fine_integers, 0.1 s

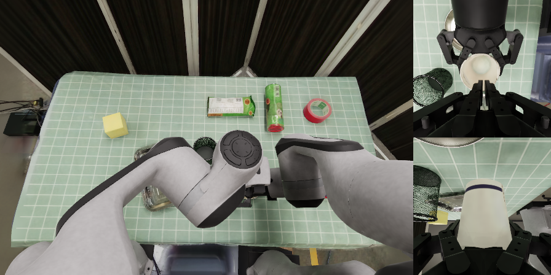R 261 -60 123, -5 87 -48, -100 -6 0, 62. L 255 -58 212, 0 -1 -100, -100 -6 0, 5. Camera 138 -2 876, 36 1 -93, 6 -100 1
26073,-6040,12337,-16239,15303,9536,6220,25481,-5758,21224,22829,-21483,82,516

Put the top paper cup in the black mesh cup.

26069,-6061,12314,-16240,15303,9536,6200,26021,-6794,19327,22894,-21534,46,509
